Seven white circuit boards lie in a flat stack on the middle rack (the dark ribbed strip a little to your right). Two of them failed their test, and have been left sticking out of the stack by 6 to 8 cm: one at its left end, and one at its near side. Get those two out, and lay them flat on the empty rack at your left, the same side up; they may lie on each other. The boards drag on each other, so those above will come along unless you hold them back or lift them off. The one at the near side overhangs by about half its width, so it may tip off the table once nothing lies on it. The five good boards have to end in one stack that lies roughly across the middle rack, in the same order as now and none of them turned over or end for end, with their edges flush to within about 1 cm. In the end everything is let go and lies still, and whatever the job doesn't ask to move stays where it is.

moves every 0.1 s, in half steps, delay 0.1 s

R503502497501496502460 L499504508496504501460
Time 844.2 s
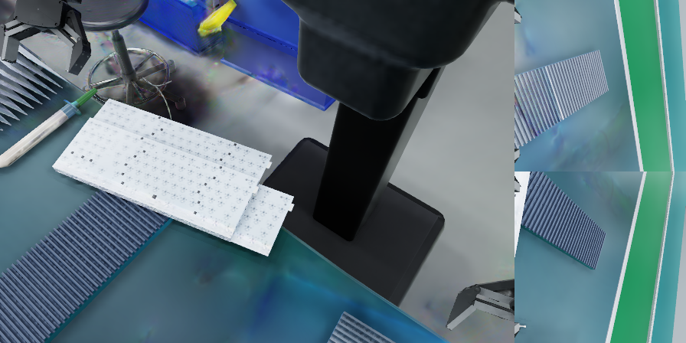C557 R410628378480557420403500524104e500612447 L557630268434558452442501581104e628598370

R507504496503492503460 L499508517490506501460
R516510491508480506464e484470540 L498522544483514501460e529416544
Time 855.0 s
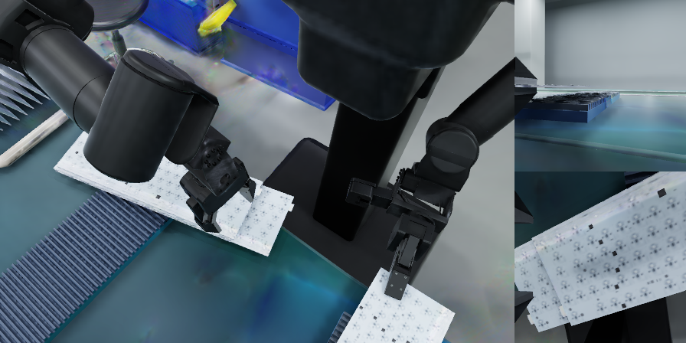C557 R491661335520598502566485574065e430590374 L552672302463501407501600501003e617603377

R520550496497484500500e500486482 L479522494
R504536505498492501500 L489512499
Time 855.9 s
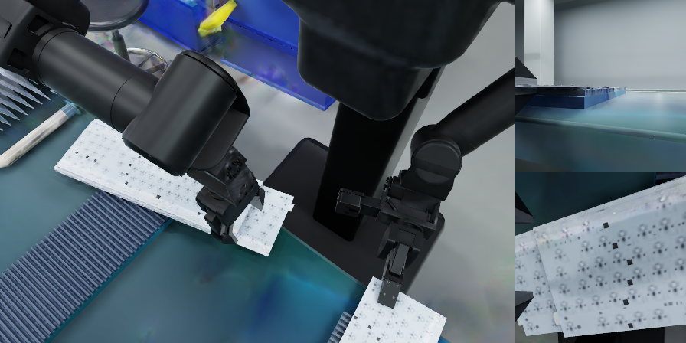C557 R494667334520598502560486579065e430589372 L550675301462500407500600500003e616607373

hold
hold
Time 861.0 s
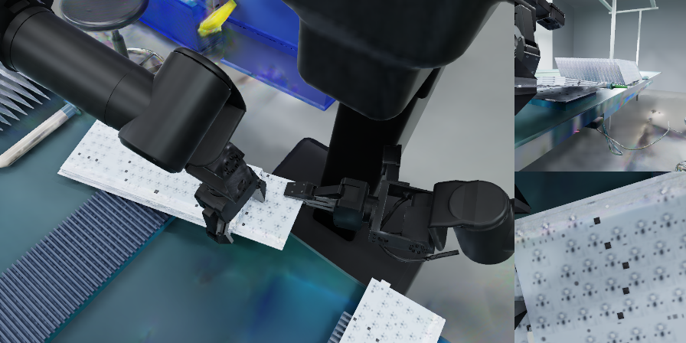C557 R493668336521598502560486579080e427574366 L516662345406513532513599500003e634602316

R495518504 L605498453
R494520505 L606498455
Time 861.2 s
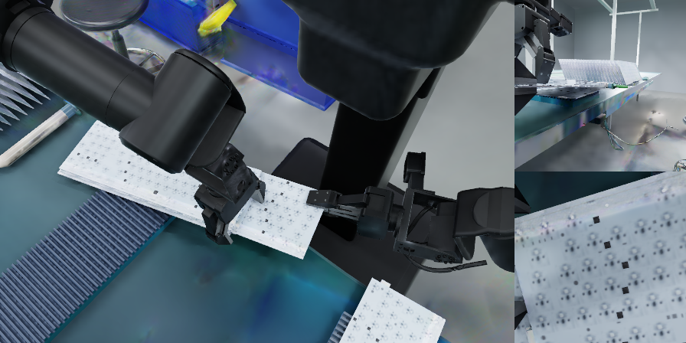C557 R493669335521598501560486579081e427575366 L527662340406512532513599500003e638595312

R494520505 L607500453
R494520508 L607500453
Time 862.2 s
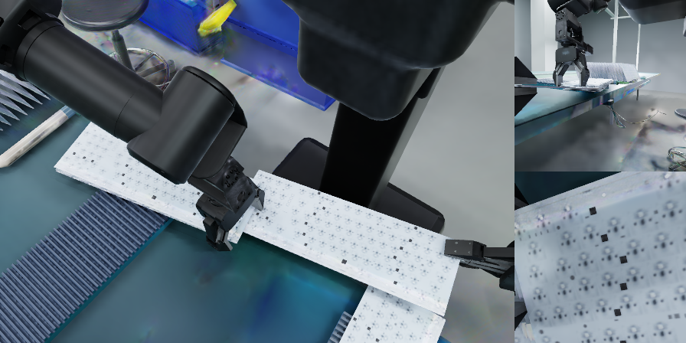C557 R493676336520598502560486579081e428578366 L578661318406512532513599500003e641571294

R498510504 L547502484
R500506503 L529500491
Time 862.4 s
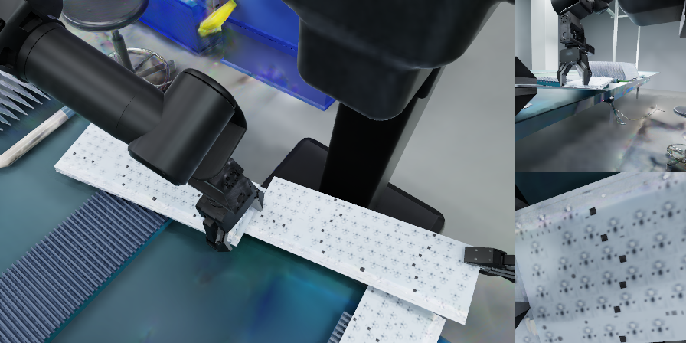C557 R493676336520598502560486579081e428578366 L583662316406512532513599500003e640570294

R500504503 L512498495
R500504503 L503498497
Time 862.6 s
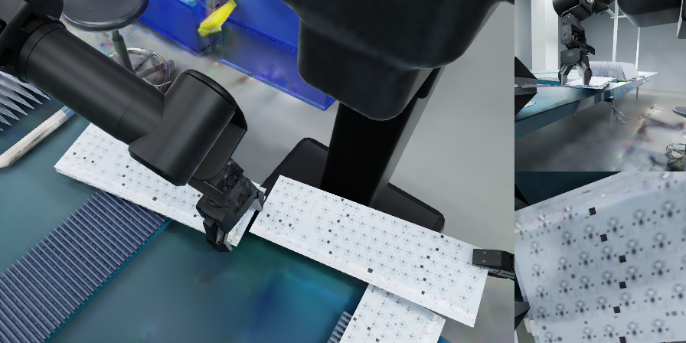C557 R493676336520598502560486579081e428578366 L585662316406513532513599500003e640570294

R500504503
hold
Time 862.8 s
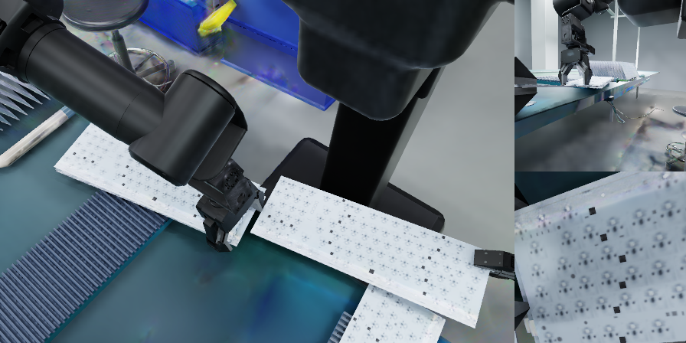C557 R493677336520598502560486579081e428578366 L585662316406513532513599500003e640570294

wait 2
R496488495503504500500 L507498496500498500498
R494474490 L515500493498496501498
R487434490501520502500 L513506491498486504498
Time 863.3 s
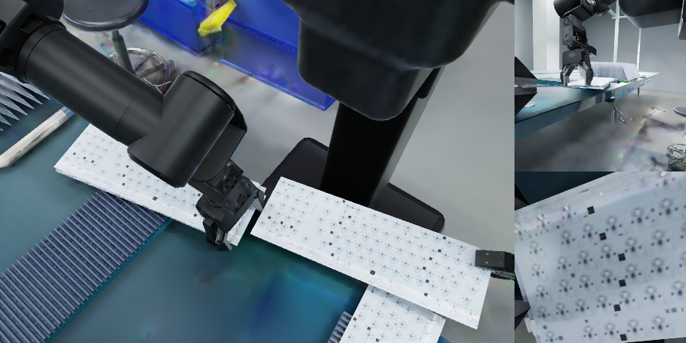C557 R492673336520598504563484576081e427577367 L586662314405512529512599500003e641570294

R479402494500534503500 L506510492499476508498
R448424510500552503500 L496512495501464510498
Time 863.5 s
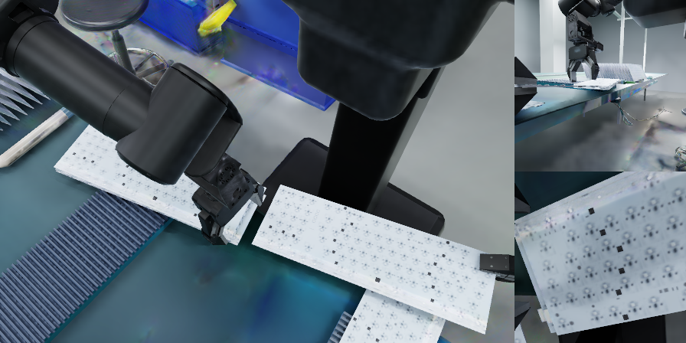C557 R491666337519598503571484569081e425575370 L586662314403509523510600500003e642572297

R423460526503564503500 L486514493499458508498
R407486545505572503500 L475512498498454507498
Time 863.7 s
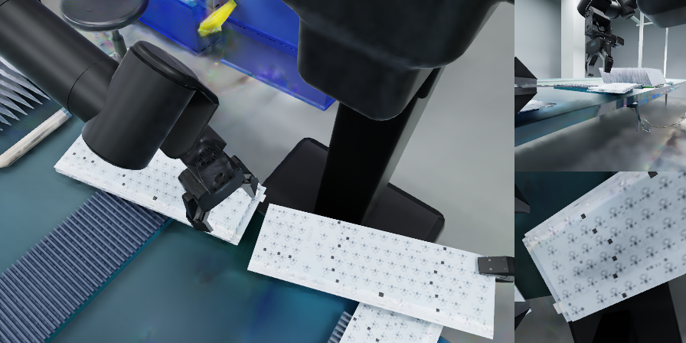C557 R483661339518598500584484551081e421572379 L585664312401506508507600501003e644575302

R407492548505572503500 L465508499497450505498
R406496553507572505500 L459506501500450506498
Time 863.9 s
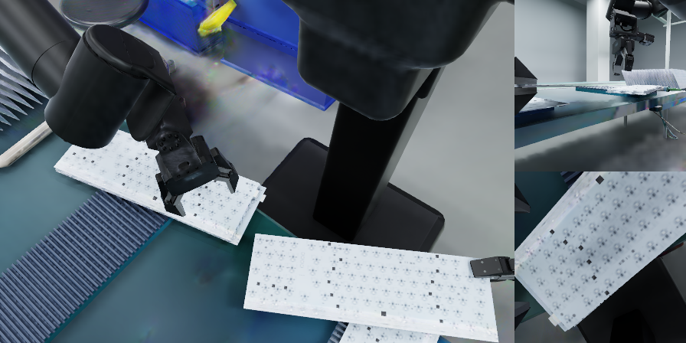C557 R474661344517599497595485527081e417570392 L582665312401505490505600500003e645578308

R406494553507572505500e495490636 L457506499500450506498
R406496553507572505500e506488631 L455506499498450504498e509534597
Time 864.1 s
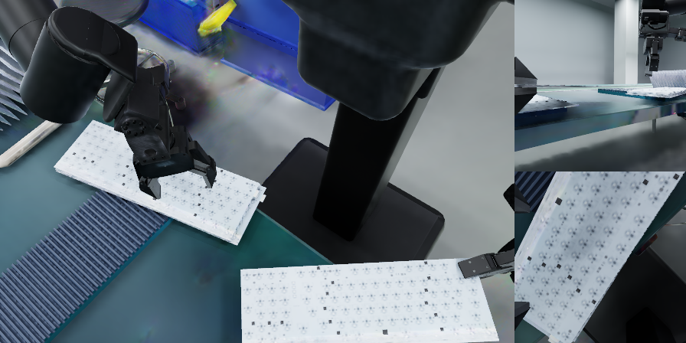C557 R464660349514599496599486502081e416569405 L578666312404503473503600501003e647581316

R407498551505574503500 L454504502498450504498e503536605
R405500552505572503500 L456502501498450504498
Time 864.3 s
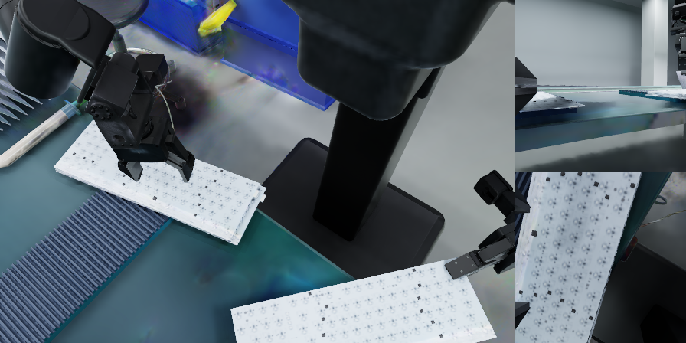C557 R453660356511599494594487470081e417566420 L572667312412502452502600501003e647585328

R402500552507570505500 L456502501498452504498
R399504551507570505500 L453502503498454504498
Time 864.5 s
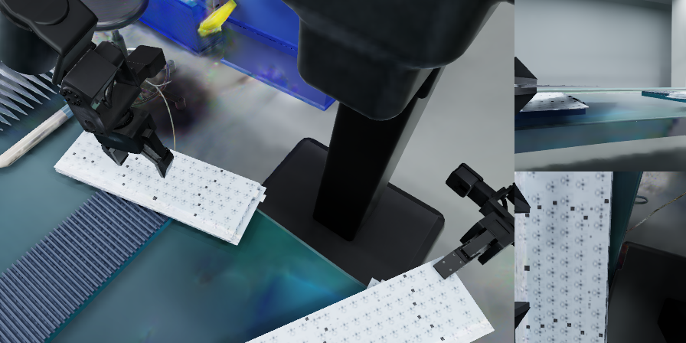C557 R445660360509599494587489452081e419564427 L569667312419501441501600500003e645588336

R398506550507570505500 L451502505500454503498
R398508553507570505500 L449502504500456503498
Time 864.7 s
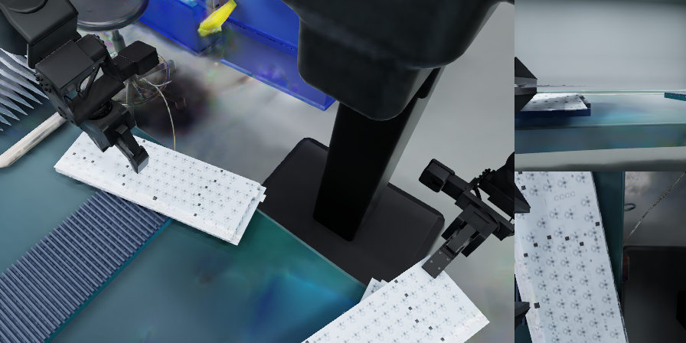C557 R435661364507600494573491432081e421561434 L565668312430501429501600500003e642593346

R396510554508570506500 L449502504500456503498
R399510554510568505500 L453502503498460501498
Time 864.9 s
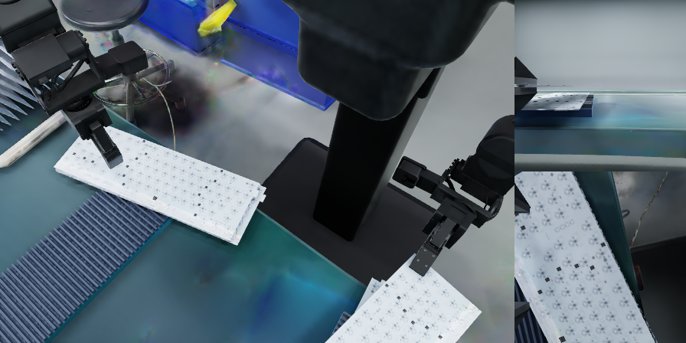C557 R423662371503600496548495413081e424559440 L559668313445500417500600500003e635598357

R402510552508566504500 L459504504500464500498
R414508544505556503500 L469518500500476500498
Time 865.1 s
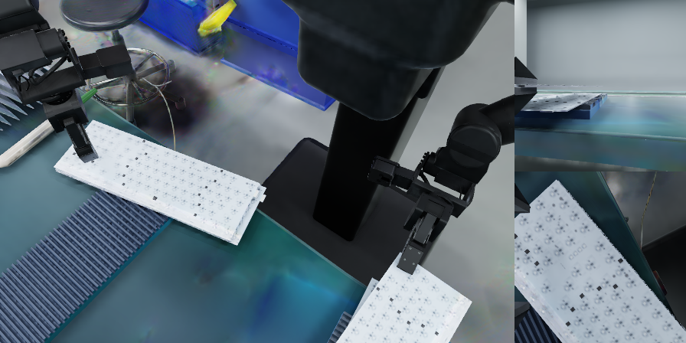C557 R416663374502600498532497405081e425558441 L556668313453501412501600500003e630601362

R427508538504546505500 L473528499500486503498
R453504525503530503500 L486528496498494501498
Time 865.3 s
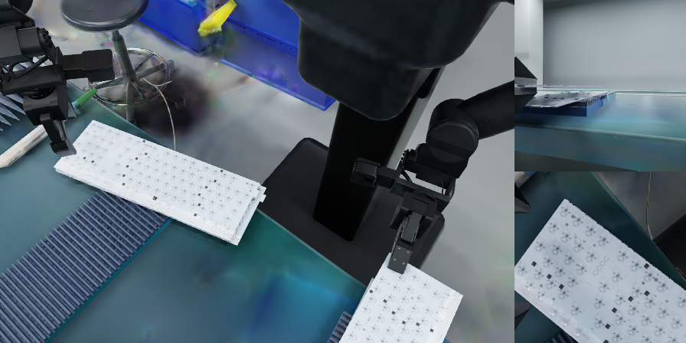C557 R407664379501600499514499401081e426557443 L554672314458501409500600501003e625604366

R472502516504520502500 L492520496
R487500506501510502500 L497510497
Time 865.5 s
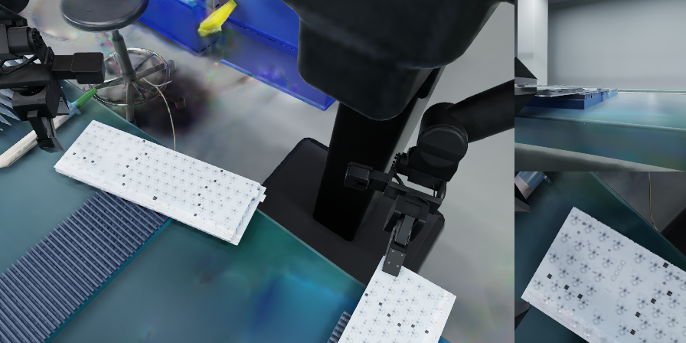C557 R405664380500600500509500400081e426557443 L553673314459500409500600501003e624605366

R494500502 L497502497
hold
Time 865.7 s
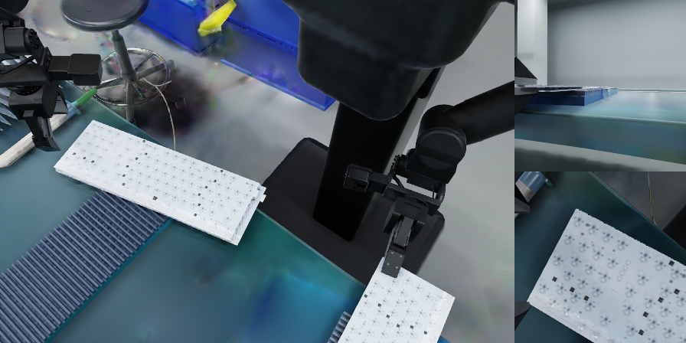C557 R405664380500600500508500400081e426557443 L553674314459500409500600500003e623606366

hold
hold
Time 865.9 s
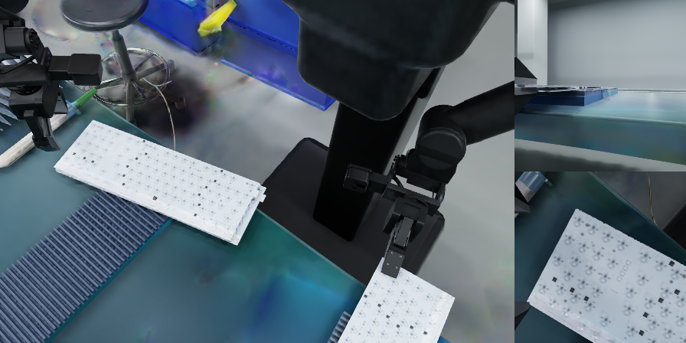C557 R405664380500600500507500400081e426557443 L553674313459500409500600500003e623606366

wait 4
R500500500500504500500 L500500500500500500516
R498504501500508500500 L500502500500500500516
R500508503502514499500 L508504512502502499513
